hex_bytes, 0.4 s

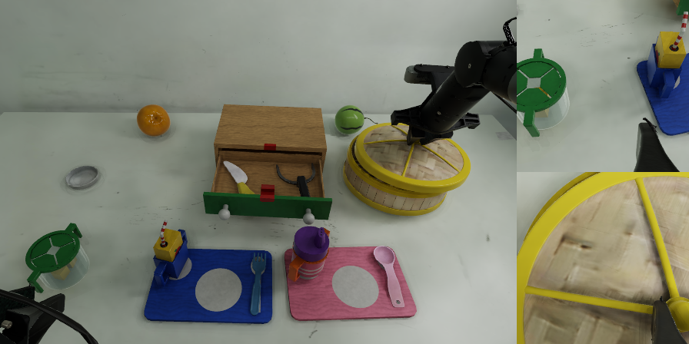R 313 389 531, 1 90 44, 100 1 -5, 19. L -231 348 172, 20 57 80, 97 0 -24, 32. Camera 520, 1 67 74, 100 -1 0

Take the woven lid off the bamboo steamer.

40AB455DA71F80A98DEF5800800800800800800ACC
